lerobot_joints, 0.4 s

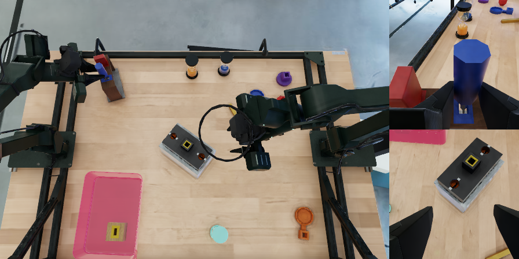R joints 7 78 78 -53 0 -2, -32 -105 245, -6 59 -81, 100 9 0, 54. L joints 86 64 32 -25 54 51, 223 300 144, 26 -83 -49, -96 -29 -1, 22. Camera -226 -8 932, 31 0 -95, 0 -100 -1
{"right_j1.pos": 6.9, "right_j2.pos": 78.5, "right_j3.pos": 77.9, "right_j4.pos": -52.5, "right_j5.pos": -0.1, "right_j6.pos": -1.7, "right_grip.pos": 68, "left_j1.pos": 86.2, "left_j2.pos": 63.9, "left_j3.pos": 32.2, "left_j4.pos": -24.7, "left_j5.pos": 54.5, "left_j6.pos": 50.6, "left_grip.pos": 27}

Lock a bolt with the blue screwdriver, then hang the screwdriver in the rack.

{"right_j1.pos": 6.9, "right_j2.pos": 78.5, "right_j3.pos": 77.9, "right_j4.pos": -52.5, "right_j5.pos": -0.1, "right_j6.pos": -1.7, "right_grip.pos": 68, "left_j1.pos": 86.1, "left_j2.pos": 64.8, "left_j3.pos": 30.7, "left_j4.pos": -22.3, "left_j5.pos": 54.3, "left_j6.pos": 50.3, "left_grip.pos": 0}
